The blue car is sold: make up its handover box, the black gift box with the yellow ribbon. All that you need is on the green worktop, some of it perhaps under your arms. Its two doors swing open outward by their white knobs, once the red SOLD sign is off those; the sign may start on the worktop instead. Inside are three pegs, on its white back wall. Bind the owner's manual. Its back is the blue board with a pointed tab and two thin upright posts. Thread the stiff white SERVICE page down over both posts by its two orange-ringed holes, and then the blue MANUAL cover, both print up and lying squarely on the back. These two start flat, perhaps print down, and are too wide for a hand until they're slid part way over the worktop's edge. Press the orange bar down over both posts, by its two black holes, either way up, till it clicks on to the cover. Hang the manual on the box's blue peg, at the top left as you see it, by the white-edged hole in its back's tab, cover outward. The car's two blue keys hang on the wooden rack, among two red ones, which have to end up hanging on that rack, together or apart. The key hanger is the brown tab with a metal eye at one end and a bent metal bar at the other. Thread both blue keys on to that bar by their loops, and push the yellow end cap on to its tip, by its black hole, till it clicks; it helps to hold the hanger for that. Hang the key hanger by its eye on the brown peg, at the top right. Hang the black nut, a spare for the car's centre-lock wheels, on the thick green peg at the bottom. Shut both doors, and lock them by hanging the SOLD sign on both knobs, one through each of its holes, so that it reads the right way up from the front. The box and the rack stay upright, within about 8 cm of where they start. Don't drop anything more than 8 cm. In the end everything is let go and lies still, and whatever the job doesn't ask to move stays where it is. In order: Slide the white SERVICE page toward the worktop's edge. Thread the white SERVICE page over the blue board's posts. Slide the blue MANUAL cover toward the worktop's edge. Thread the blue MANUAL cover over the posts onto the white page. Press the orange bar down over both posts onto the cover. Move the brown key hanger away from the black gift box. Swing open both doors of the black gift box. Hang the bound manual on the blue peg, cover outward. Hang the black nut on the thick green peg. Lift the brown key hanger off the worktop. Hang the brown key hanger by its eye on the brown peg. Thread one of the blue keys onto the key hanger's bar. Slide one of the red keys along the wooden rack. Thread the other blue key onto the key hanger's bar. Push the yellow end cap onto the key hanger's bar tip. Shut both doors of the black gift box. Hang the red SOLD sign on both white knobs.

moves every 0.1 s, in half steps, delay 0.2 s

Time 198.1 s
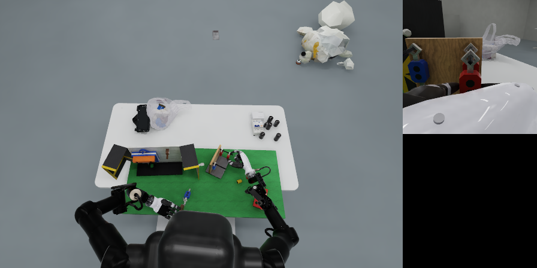C562 R541792365410500544544501590027e590754261 L476795294597476491524597498029e393727280

R500500500500500500505
hold
hold
hold
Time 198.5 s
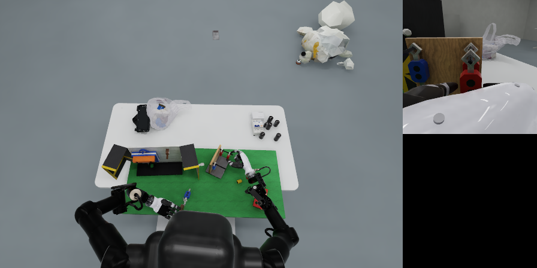C562 R541792365410500544544501590036e591754260 L476795294597476491524597498029e393727280

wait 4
R513500493
R527500487
R536500482
R536498482
R533478452511508505500
R530456422519516512500
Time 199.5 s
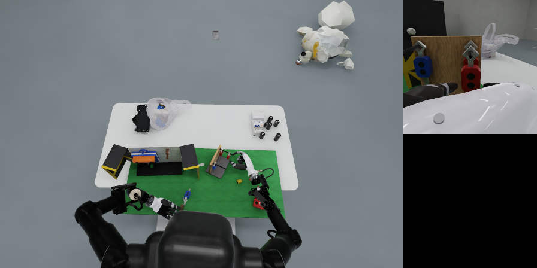C562 R547792362410500544544501590036e594754256 L476795294597476491524597498029e393727280

R479484418512500517500
R431514433504486518500
R414526451501482514500
R419528460499484510500
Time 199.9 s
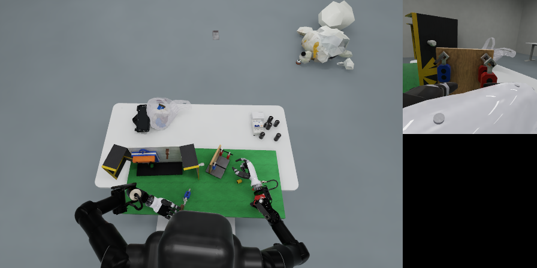C562 R544788349411487544545497589036e596755246 L476795294597476491524597498029e393727280

R457520478498492504500
R485508492
hold
hold
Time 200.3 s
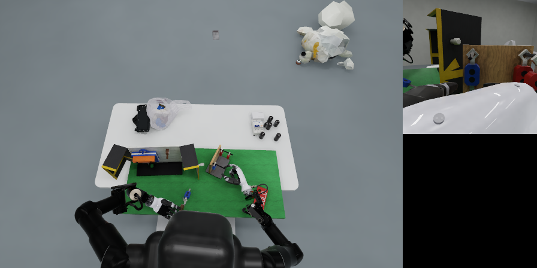C562 R534792344409483538539499592036e592759246 L476795294597476491524597498029e393727280

hold
R479502510
R462502518
R462496518
R472496517
R475500515
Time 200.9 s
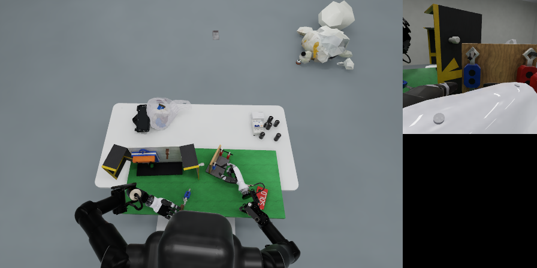C562 R528792346409484538539499592036e589760248 L476795294597476491524597498029e393727280

R475498513
R479500510
R483498510
R487500507
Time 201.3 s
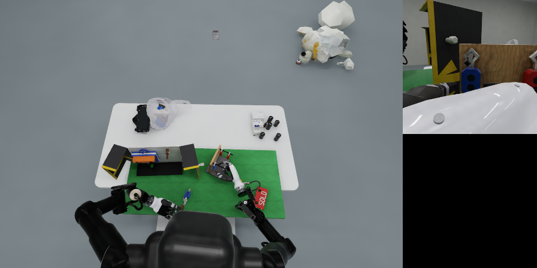C562 R524792349409483538539499592036e587761250 L476795294597476491524597498029e393727280

R489498507
R489500507
R492498505500500500461
R496500502500500500461
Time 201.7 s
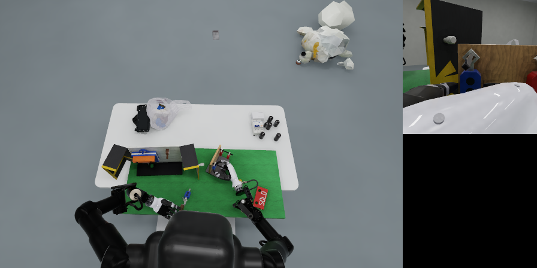C562 R522792350409483538539499592036e585762252 L476795294597476491524597498029e393727280

R498498500500500500478
R498498500500500500478
R500498500500500500478
R500502500
R500506500
R500506500
R500504500
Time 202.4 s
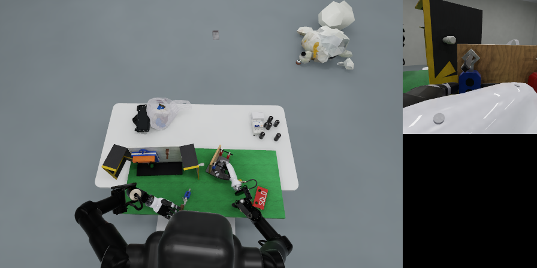C562 R521792350409483538539499592027e584762252 L476795294597476491524597498029e393727280

R500504500
R500504500
R500504500
R502504500
R502504500
R502504500
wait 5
R504496498
R506490497
R521492490
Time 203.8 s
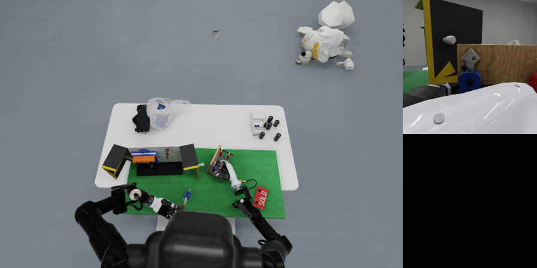C562 R521792350409483538539499592027e585762252 L476795294597476491524597498029e393727280

R533492484
R534494482
R529494485
R523494490
